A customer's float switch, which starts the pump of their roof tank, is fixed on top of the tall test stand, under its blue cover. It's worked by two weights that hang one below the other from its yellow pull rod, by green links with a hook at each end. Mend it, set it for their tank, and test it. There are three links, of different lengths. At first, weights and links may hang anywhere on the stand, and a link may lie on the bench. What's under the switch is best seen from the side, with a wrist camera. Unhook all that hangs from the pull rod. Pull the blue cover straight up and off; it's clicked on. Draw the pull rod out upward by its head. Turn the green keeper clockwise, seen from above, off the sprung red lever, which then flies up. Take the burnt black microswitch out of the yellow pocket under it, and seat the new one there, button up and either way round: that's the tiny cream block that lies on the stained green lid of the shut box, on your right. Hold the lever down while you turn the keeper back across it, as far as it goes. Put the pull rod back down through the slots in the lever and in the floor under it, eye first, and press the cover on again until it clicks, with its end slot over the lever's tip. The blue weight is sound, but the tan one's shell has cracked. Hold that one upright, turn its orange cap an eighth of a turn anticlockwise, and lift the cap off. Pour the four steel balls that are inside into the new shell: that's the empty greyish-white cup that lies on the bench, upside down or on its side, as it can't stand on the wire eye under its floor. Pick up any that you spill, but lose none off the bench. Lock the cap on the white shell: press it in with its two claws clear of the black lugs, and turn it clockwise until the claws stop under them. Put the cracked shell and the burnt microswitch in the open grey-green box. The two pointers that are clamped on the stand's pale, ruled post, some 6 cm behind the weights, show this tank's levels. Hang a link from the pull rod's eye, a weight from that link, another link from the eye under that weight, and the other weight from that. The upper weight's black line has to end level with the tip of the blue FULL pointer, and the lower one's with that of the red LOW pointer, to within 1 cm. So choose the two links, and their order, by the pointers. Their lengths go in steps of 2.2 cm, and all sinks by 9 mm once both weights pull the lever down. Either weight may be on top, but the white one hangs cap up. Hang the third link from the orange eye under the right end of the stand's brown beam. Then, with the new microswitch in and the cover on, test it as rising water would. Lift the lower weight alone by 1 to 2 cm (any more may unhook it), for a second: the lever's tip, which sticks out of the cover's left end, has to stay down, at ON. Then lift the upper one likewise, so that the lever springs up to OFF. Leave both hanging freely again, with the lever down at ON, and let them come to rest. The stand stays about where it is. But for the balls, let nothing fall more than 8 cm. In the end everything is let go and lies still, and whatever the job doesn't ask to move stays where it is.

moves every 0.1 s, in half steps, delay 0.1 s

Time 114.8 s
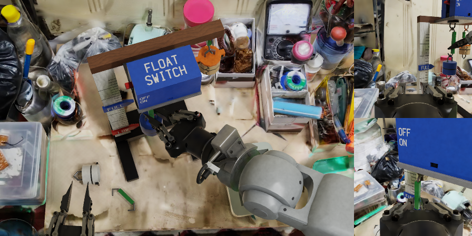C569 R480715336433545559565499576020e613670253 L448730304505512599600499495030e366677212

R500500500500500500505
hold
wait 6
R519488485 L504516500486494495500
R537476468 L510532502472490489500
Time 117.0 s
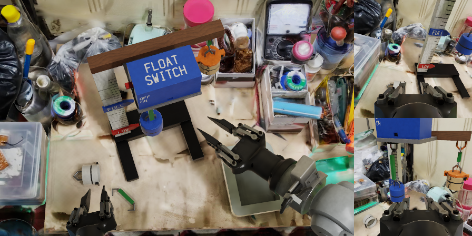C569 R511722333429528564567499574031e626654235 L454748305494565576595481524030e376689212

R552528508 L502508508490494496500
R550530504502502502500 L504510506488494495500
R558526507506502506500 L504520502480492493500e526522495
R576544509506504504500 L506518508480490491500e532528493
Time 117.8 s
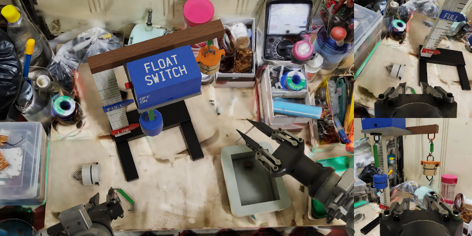C569 R532732334428516567568499573031e626655232 L457754305494582557590480538030e385696214

R548520512504504504500 L500512508488494495500e524518499
R521506513 L502518506482492493500e532522501
R502498504 L508532500470486489500
L508532510468484489500
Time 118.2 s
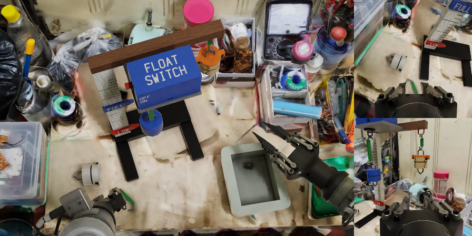C569 R538735335428513568569499572031e625659230 L459759305497590543586480547030e391700217

Re497510488 L506534510468486489500
Re497512484 L506534508468486489500
R502496506 L506534508468484489500
R502496506 L508536508468484489500
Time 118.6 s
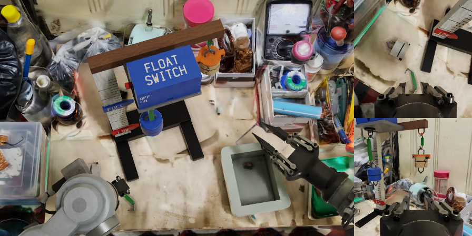C569 R538735335428513569569499572031e624660228 L463765306503598520579485559030e397703227

L502536510466484488500e474470591
L498536506468488491500e483472575
L496530508476490495500
Re497510486 L500526502480490495500
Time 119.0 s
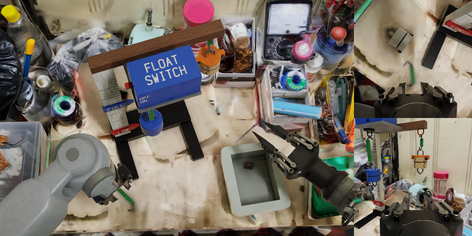C569 R538735336428513569569499572031e624660228 L464772307510599500572493569030e395699240

Re495512484 L502516500488494497500e488482534
R502496504 L496512504490496498500e480476537
R502494504 L496512502488496497500
L498514502488494497500
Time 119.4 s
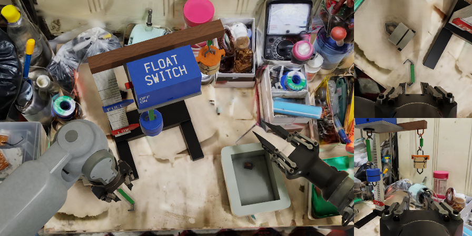C569 R538735336429513569569499572031e624662226 L465774307514599491569496572030e395696246

L502512500490496498500e491480530
Re497510488 L500512502490496498500e484474535
Re495512486 L494514504490496500500
R498496504 L496510500492496500500
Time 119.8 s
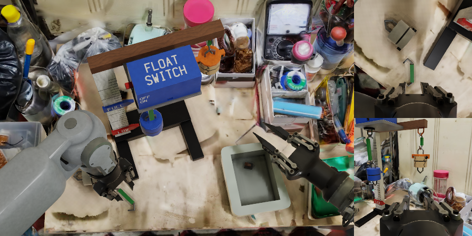C569 R538735335428514569569499572031e624662225 L466776308517597485567500574030e394694251

R498496504 L498504500e489484516
Le485484513
L492502502
L496502498
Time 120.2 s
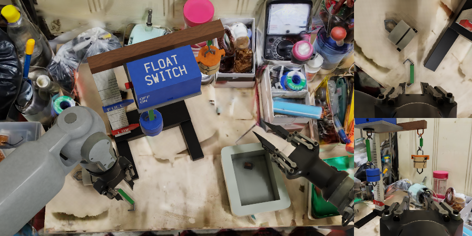C569 R538735336429513569569499572031e623663224 L467776308517597483567501574030e393692253

hold
hold
hold
L500514498
L502526496500502500500
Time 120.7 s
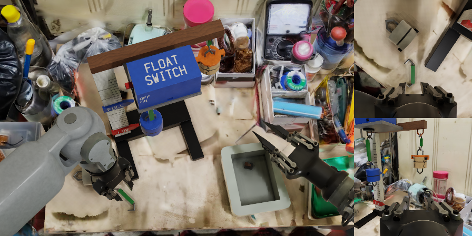C569 R538735336429513569569499572031e623663224 L466777308517597483566501575030e393692253

L504528492
L504520494e491486514
L504514496e487482519
L496512500
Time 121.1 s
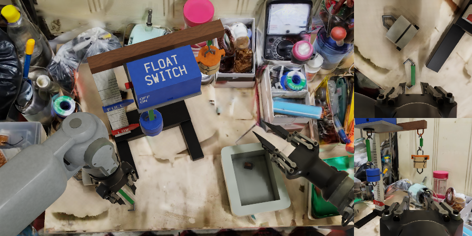C569 R538735336429513569569499572031e623663224 L467782307517597483567501574030e393692254

L500512498
L502512498
L504512496
L504510496e496492508
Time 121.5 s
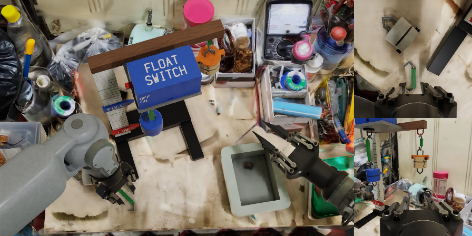C569 R538735336429513569569499572031e623663224 L467784307517597483567501574030e393690256

L502508498e493490512
L498506502
L500504500500502500470
L500500500500502500470
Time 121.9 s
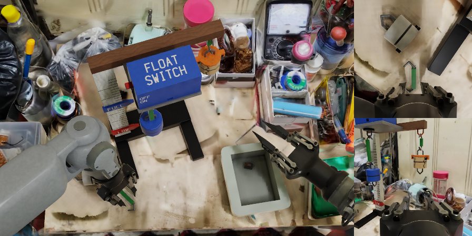C569 R538735336429513569569499572031e623663224 L467785306517597483567501574024e392690257

L502498500500500500482
L502498500500500500492
L502500500500500498492
L502500500500502498492
hold
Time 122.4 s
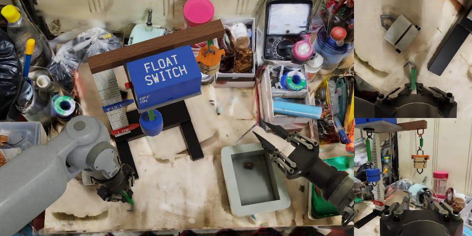C569 R538735336429513569569499572031e623663224 L467785306517597483568501574009e392690257

hold
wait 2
L502472500
L502446500
L506448506
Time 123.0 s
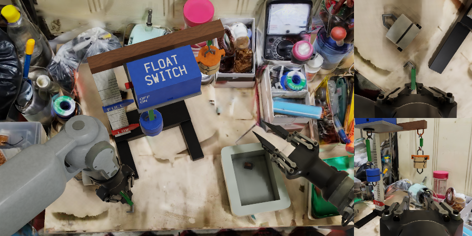C569 R538735336429513569569499572031e623663224 L467781305517597482568502573009e391689257

L508466506
L504486502508534494492
L502494504515568489492
L498500500517578487492
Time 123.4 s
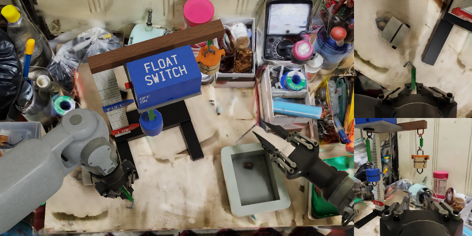C569 R538735336429513569569499572031e623663224 L468776306518597483584494554009e389686259

L498500500515578487492
L496500498515578487492e485462531
L500500502517578487492e473370603
L492502500517578489492
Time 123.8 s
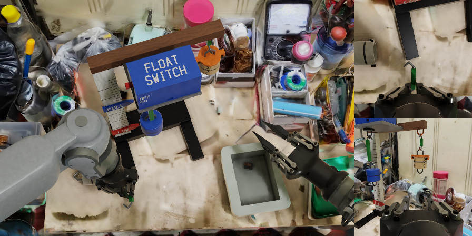C569 R538735336429513569569499572031e623663224 L470776307520597484598481506009e388677266

L480502499519588489492e548256672
L470498501524570493492e537312612
L461490512530550493492e512370553
L475484515528526493492
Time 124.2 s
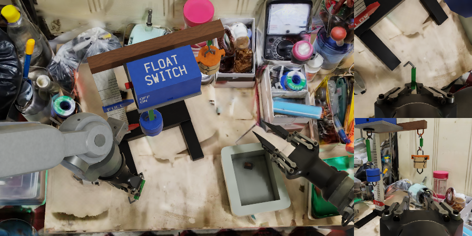C569 R538735336429513569569499572031e623663224 L469775311523597494587477456009e389646287

L510484504527518487492
L518480511527518485492
L516480511527516485492e480478489
L513480513529516485492e480480489
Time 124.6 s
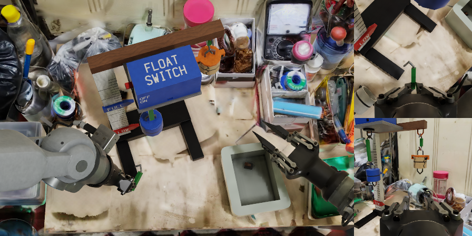C569 R538735336429513569569499572031e623663224 L471772313531595508579479442009e385640286

L512480511529518487492
L514482511527518485492
L513480513527516485492
L509482514529516487492
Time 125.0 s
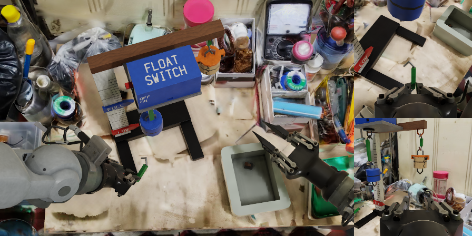C569 R538735336429513569569499572031e623663224 L474767317543587523569485429009e380638283

L514484511527516485492
L514484509527516485492e477516475
L509484512529516487492e479518475
L511482515527516485492
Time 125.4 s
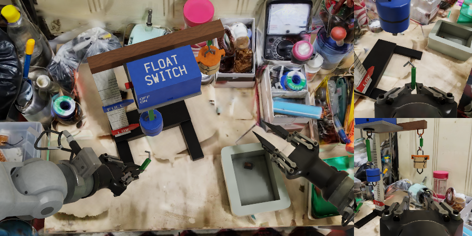C569 R538735336429513569569499572031e623663224 L477763321556574536557497418009e376640278

L511482517527516485492
L505488516529516487492
L507488516529516487492
L505486518529514487492
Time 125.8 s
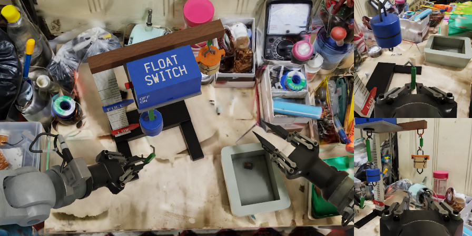C569 R538735336429513569569499572031e623663224 L480758325569558542546510412009e374643276

L505486520529514487492e497528486
L507488518529516487492e499532488
L507484522529516487492
L507482524529514487492
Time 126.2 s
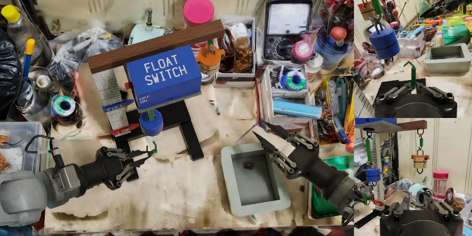C569 R538735336429513569569499572031e623663224 L482755328580542544537525410009e375649274

L509482522529514485492
L509486520529516487492e509546486
L507486522531516487492e509552482
L501490520516506491492
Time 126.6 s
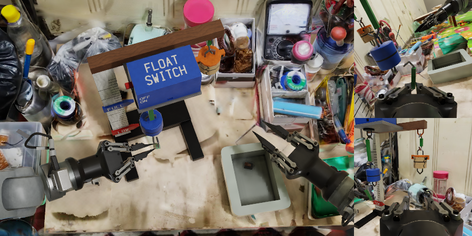C569 R538735336429513569569499572031e623663224 L485750332588523540529541413009e377655273

L497502512
hold
hold
hold
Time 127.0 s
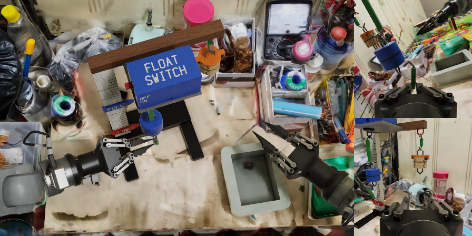C569 R538735336429513569569499572031e623663224 L484751333588522541530542414009e377658272

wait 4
L498502504500492498492
L494504510498484494492
L494506510498490496492
L491504518e493518482
L491500526e495520480
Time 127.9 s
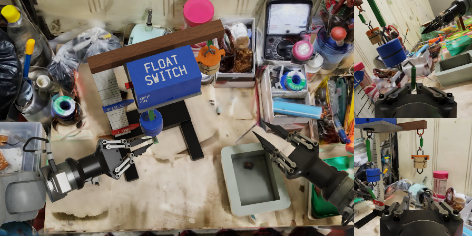C569 R538735336429513569569499572031e623663224 L484751335586520546536540416009e377660271

L487506523
L494506510488500497492
L500504496476500491492
L502502492474500491492e489510479
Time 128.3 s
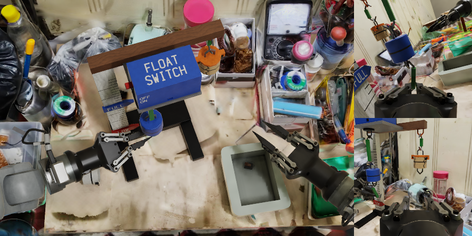C569 R538735336429513569569499572031e623663224 L483752338587520545538531413009e376662269

L503504488472502493492e487514473
L498500494472498491492
L500498494474498491492
L502504490472500491492
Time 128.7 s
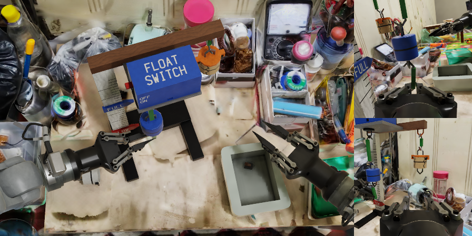C569 R538735336429513569569499572031e623663224 L483752336588523541539513409009e375664266

L500502492472500491492e493516480
L500506500486500497492e495520476
L496508504
L496506500
